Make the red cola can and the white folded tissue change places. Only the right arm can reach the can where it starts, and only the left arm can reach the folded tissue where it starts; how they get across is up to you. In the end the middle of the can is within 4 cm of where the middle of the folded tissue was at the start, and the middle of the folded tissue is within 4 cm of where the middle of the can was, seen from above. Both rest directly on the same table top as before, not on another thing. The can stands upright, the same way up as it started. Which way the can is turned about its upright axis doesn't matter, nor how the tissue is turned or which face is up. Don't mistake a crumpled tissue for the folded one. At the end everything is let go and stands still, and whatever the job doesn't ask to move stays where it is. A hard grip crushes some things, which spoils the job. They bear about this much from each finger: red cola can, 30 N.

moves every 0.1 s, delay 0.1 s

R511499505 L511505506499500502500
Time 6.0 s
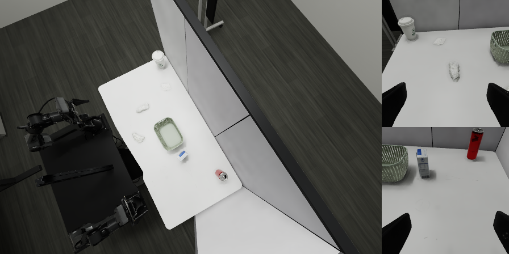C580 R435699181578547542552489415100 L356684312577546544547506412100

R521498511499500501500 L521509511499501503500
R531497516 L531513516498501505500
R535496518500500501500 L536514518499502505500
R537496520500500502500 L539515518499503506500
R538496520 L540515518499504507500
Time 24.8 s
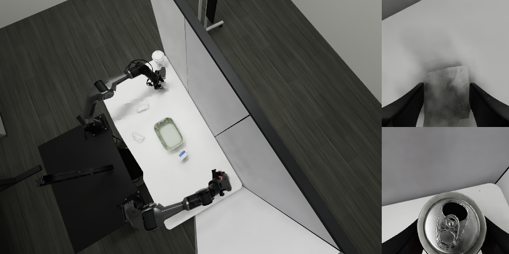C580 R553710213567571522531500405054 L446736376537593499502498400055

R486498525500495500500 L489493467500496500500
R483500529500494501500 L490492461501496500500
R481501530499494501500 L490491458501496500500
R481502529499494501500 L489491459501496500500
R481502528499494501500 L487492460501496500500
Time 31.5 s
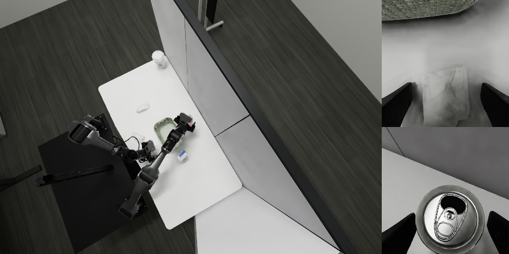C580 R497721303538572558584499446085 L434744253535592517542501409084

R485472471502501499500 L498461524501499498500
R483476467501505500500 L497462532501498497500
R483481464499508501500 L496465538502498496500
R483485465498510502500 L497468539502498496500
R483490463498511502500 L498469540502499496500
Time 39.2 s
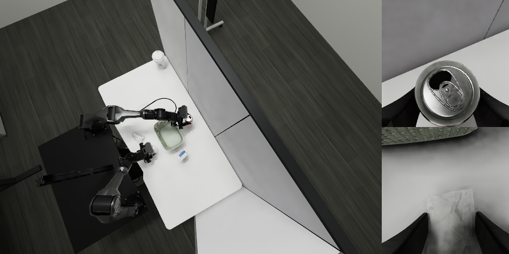C580 R432746252540589520547499412055 L499721304575566503504500400055

R499505497499500501506 L500500500500500500506
R499493496 L498488500
R499482496 L496477500
R499472497 L491468500
R499463499 L487459499
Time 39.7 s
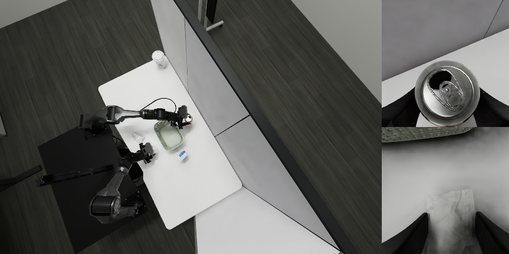C580 R431745250538591517547497412055 L498719304574567503504500400055

R500466504 L490465500
R501474506504500499500 L494478500
R500481506504500500500 L497491500
R500484507504500500500 L497497500
R500484507504501500500 L497496500
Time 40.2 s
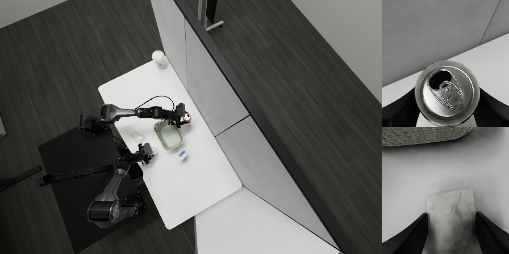C580 R431741249538591516546496412055 L497711304575566503504500400055

R500484508504500499500 L498496500
R501487506504500499500 L498495500
R500492503 L499495500
R500496502 L500495500
L500497500
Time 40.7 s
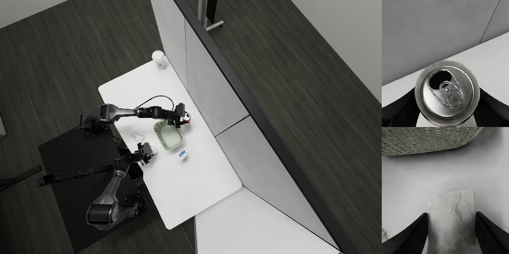C580 R432737251539590519546499411055 L496710304575566503504500400055

hold
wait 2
R509499490500502500500 L497500507500499500500
R517498480500504500500 L492500514500497500500
R525498470499505500500 L488500522500496500500
R529500466499506500500 L488500528500495499500
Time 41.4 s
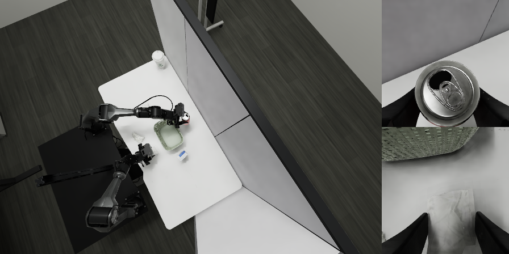C580 R436735247540590518542499409055 L493710305574568504505500400055

R530501465499506500500 L488499532501494498500
R530501467499506501500 L487499532501494498500
R530501468499506501500 L487499531500495498500
R531500469500506501500 L487499530500495498500
R531501469500507501500 L487499529500495498500
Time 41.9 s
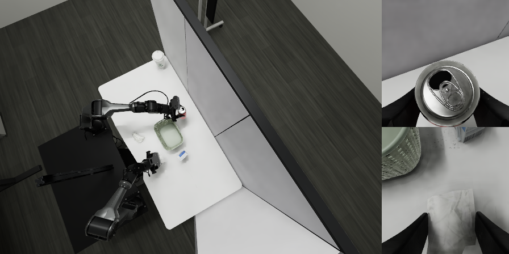C580 R450734234542590512532498405055 L487710317573567510513500401055

R530501470500507501500 L487499528500495499500
R531501471500507501500 L487500529500495499500
R532501472500506501500 L487500529500495499500
R532502473500506502500 L487500528500495499500
R533502476501506502500 L487500528500494498500
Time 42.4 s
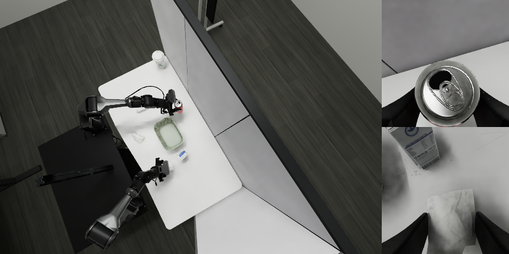C580 R464732222543590507522497402055 L481710328572567515520501402055

R534501479501505501500 L486499529500494498500
R537500482502505501500 L486499529500494498500
R539500486502504500500 L486499529500494499500
R540503488501503501500 L486500529500494499500
R540504490 L486500529500494499500
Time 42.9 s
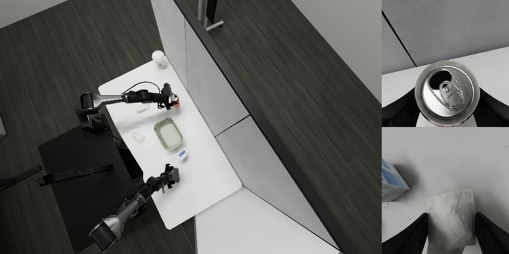C580 R480731213543590504514498401055 L475709338571567521527501404055

R542504492 L486500529500494499500
R543504494 L486500529500494499500
R543504495 L486500529500494499500
R543505496502498500500 L486501529500494498500
R544505497 L485501529500494498500
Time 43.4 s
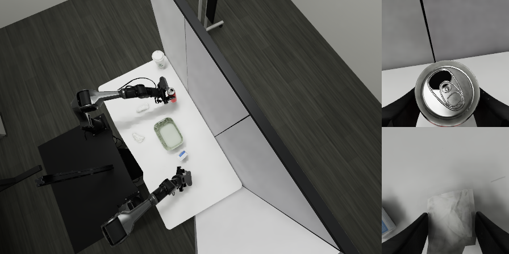C580 R497731209543590503513497401055 L469709349569567527535501406055

R544505497502497500500 L485501528500494498500
R545505499501497500500 L486501528500494499500
R544506500501496501500 L486501528500494499500
R543507500501496501500 L486501528500494499500
R542508500500496501500 L485502529500494499500
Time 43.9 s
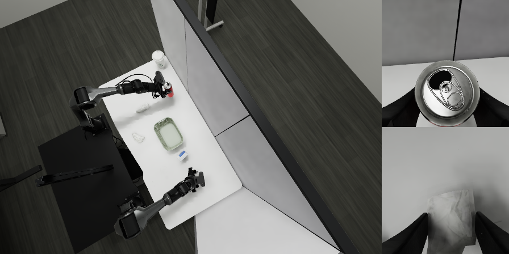C580 R516732209543590507518498402055 L463710360567567532543501410055

R542509502500496501500 L485503529500494499500
R542509502500495501500 L485504529500494499500
R542510503501495502500 L485506528500494499500
R542511503501495502500 L486508527500494499500
R541511504501496502500 L486510527500494499500
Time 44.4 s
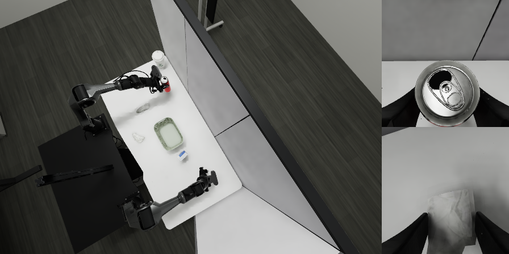C580 R535734211543590510525498403055 L457711370564567538550501413055

R538514504500496501500 L488515524500495499500
R534516503500496501500 L490518520500496499500
R526516502501497501500 L493519514
R519518501 L495519510
R515518500501499502500 L497518508499498500500
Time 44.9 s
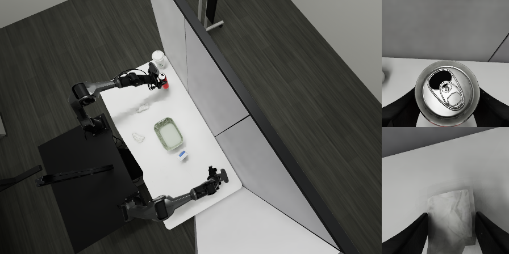C580 R548738212542590512530498405055 L453714377564565541554501416055

R512517500 L497517507
R510516500 L497516506
R508513500501499501500 L497514506
R506512499 L498513505
R504513499 L498513504
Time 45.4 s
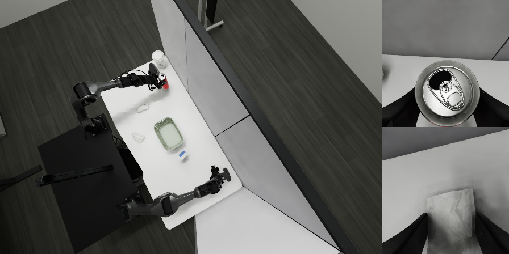C580 R552742213541591512532498405055 L453717378563565541554500416055

R503514499 L498514504
R504514499 L498514504
R504511500 L498513504
R505507500501501499531 L498511504499499501530
R504505500502501499531 L498510504499499501530
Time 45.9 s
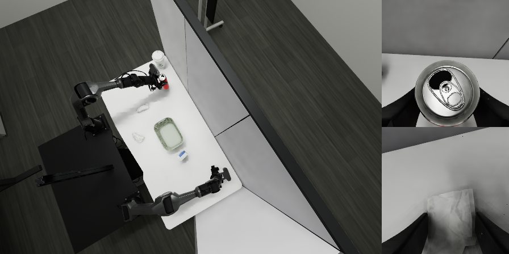C580 R551746213539591512532498405066 L453718378564565541554500416066

R504504500502501498519 L498509504499499501519
R504504500 L498509504
R503504499 L498508504
R502503499 L498507503
R501503499 L499503502
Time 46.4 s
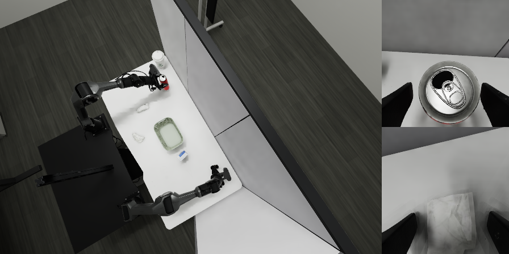C580 R553746213541590513532499405085 L452720379562567541555500416084

R500503499
R499503500
R499502500
R499502500
R498502500
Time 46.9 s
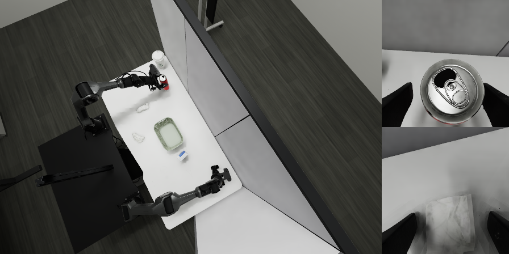C580 R553746213542590513532499405085 L452721379562566541555500416084

R498502500
R498502500
R498502500
R499502500
R499502500
R499502500
R499502500
hold
R496491499 L493493495
R493480498 L485486490
R486472495 L478479485
R483462494 L476473484
R482457494 L475472483
R483456494501500496500 L474473483
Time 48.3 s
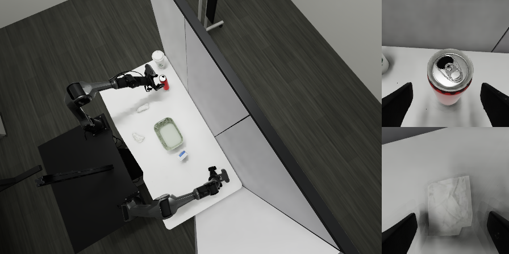C580 R545740210536592512532499405085 L445713374563566541555500416084

R483458494501500495500 L474474482
R482461493501500495500 L473476482
R490470496501500495500 L481485487
R499478499501500495500 L488493492
R505484501501500495500 L494500496
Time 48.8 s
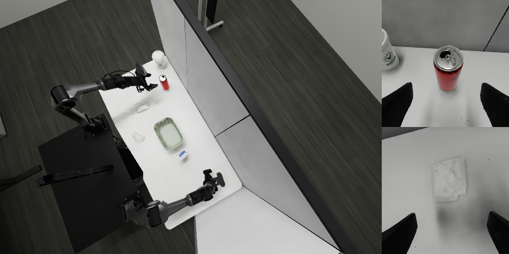C580 R538731208536592512532499405085 L438704369564565542555500416084

R506487501501500495500 L495502497
R506487500501500495500 L496501497
R506486500501500495500 L496501497
R505487501501500496500 L497501498
R504492501501500497500 L498500499
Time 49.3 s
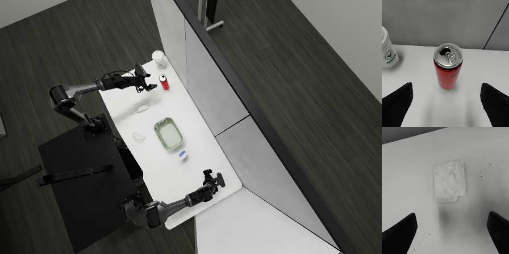C580 R538729208539591512532499405085 L437705368563566541555500416084

R502496501
R502498500
hold
hold
hold
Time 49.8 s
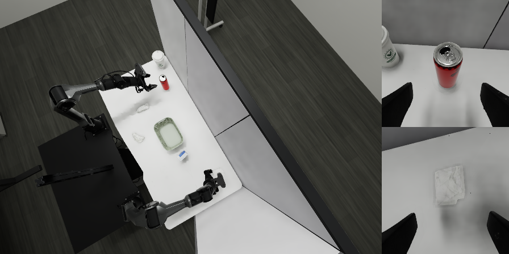C580 R539728208540591513532499405085 L437705368563566541555500416084

hold
hold
hold
hold
hold
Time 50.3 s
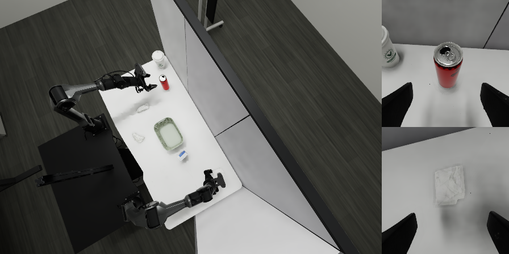C580 R539728208540591513532499405085 L436705368563566541555500416084

hold
hold
hold
hold
hold
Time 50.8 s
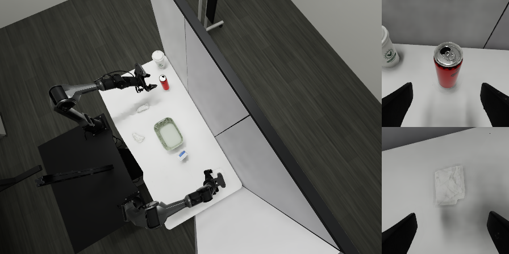C580 R539728208540591513532499405085 L436705368563566541555500416084

done
